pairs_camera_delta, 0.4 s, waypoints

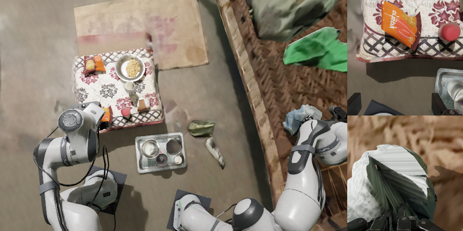R 678 41 1007, 11 -13 99, 73 69 1, 11. L -364 64 941, -15 14 98, 97 -19 18, 88. Camera 1386, 15 -13 -98

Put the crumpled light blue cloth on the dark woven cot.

R: position x=+1 y=-5 z=+24 rotation rx=+1.0 ry=+0.6 rz=+0.7 grip=-11 | L: position x=+0 y=+0 z=+0 rotation rx=-0.1 ry=+0.0 rz=+0.0
